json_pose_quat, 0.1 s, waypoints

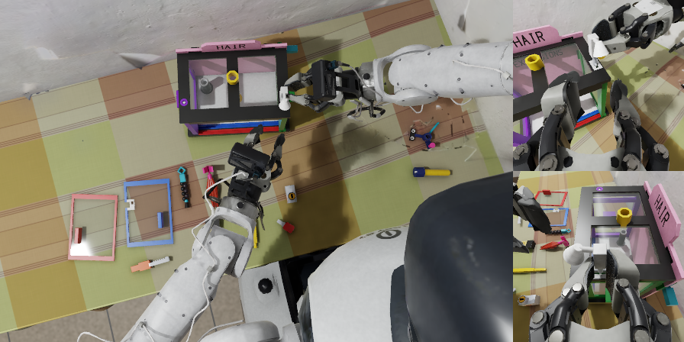R 429 56 232, 19 93 -30, 98 -20 0, 13. L 351 115 240, 80 -58 -18, -59 -81 0, 33. Camera 209 171 1185, 8 -1 -100, -25 -97 -1
{"right": {"position": [0.429, 0.056, 0.232], "rotation": [0.372, -0.624, -0.513, -0.457], "gripper": 0.013}, "left": {"position": [0.351, 0.115, 0.240], "rotation": [0.196, 0.730, -0.237, 0.611], "gripper": 0.033}}

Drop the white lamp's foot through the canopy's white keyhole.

{"right": {"position": [0.429, 0.055, 0.230], "rotation": [0.372, -0.625, -0.512, -0.457], "gripper": 0.000}, "left": {"position": [0.352, 0.115, 0.240], "rotation": [0.198, 0.730, -0.238, 0.610], "gripper": 0.034}}
